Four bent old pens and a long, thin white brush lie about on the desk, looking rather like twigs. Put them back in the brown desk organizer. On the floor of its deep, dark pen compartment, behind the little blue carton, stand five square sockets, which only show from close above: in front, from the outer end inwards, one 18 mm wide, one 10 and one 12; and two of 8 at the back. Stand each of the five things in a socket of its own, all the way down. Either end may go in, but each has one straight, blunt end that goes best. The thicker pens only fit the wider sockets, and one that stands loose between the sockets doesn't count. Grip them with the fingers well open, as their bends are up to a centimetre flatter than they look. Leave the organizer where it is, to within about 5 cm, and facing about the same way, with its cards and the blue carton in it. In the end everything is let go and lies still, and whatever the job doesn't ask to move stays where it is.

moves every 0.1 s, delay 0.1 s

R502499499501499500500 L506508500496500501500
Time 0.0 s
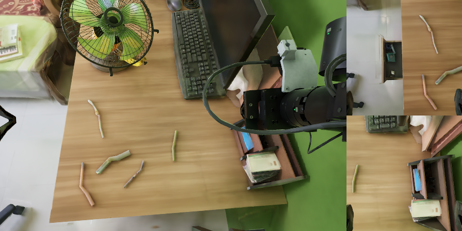C564 R550593300496589546599499510098 L414592290495588547600501510098

R503499498503497499500 L511516499493499501500
R505499496504497499500 L522525500489502501486
R506499492504497499500 L528532501487504500486
R506498490505498499500 L531534502487505500492
R503497493504498500500 L520525500490502500500
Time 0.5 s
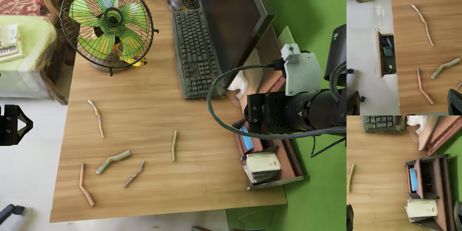C564 R552594299498588548599497510098 L422599291497592538600502503085

R503498493504498500500 L520523500491502501486
R504498494504498500500 L522523501491503501486
R505500492504498500500 L530530500489506501492
R502498493504497500500 L522525500491504501500
R502498493504497500500 L521525499491503502486
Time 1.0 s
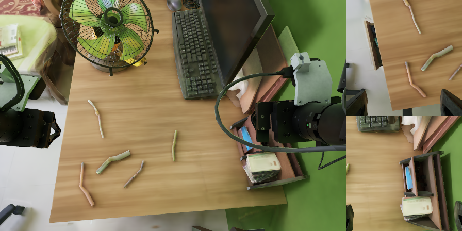C564 R555594296500586550599495509098 L432609292499596527600502493071

R503498493505497500500 L523525499491503502486
R505500492505498500500 L530530498489506502493
R502499494504498500500 L522525498490504502500
R501498494504497500500 L521525497490503502486
R502498494505497500500 L523526496491503502486
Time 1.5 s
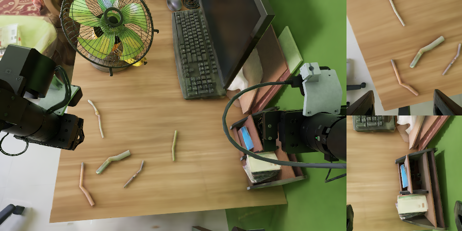C564 R558594293501585553599493509098 L443618292500599516599503484054

R504500492505498500500 L530531494489505503492
R501499494504498500500 L522526494490504503500
R501498494505497499500 L521526495491503503500
R502499494505498499500 L522527494491503503500
R505500492505498499500 L527532492489505503500
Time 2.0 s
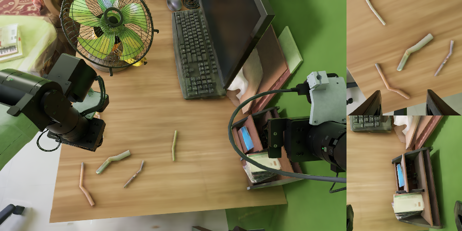C564 R561595291502583556599492508098 L453627293499600507597503477044

R501498495504498499500 L521526492490504503500
R501498496504497499500 L520526491490503503500
R501499495505497499500 L522526490490504503500
R504501492505498499500 L529531488489505503500
R501499494505498499500 L522525489491504502500
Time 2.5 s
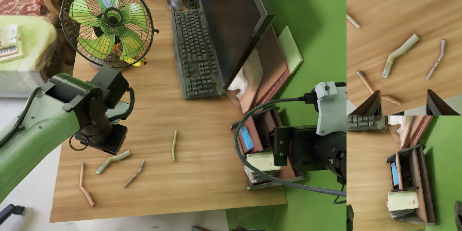C564 R564595288505581559599489506098 L463638292496600498595504468044

R501498495505498499500 L521524490491503502500
R501499496505498499500 L520522490492503502500
R503501494504499500500 L521525489491504503500
R501500495504499500500 L522523489491504503500
R499499498503498500500 L515512492494502501500
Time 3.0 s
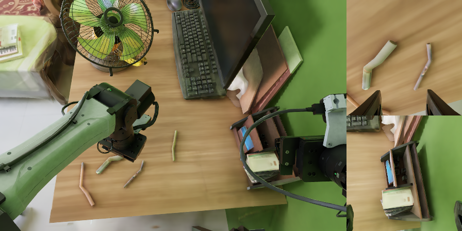C564 R567596284508579561599487503098 L472649290492599490592504460044

R498499498503498500500 L511508495495501501500
R499500498503499500500 L509506494495501501500
R499500497 L510508493494501502500
R499500498 L509509491494501502500
R498499499503499500500 L508508491494501502500
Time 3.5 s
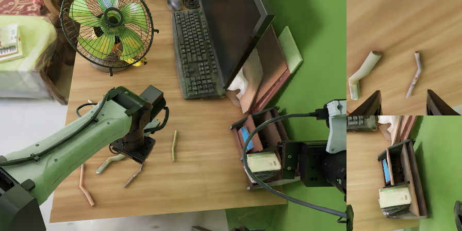C564 R568596283510578562599486502098 L476653290490599487590503457044

R498500499 L507506492495500502500
R498500498502499501500 L507506492495500502500
R499499498502500501500 L507506492495500502500
R498500499 L505505492495500502500
R496500500 L503503493495500502500
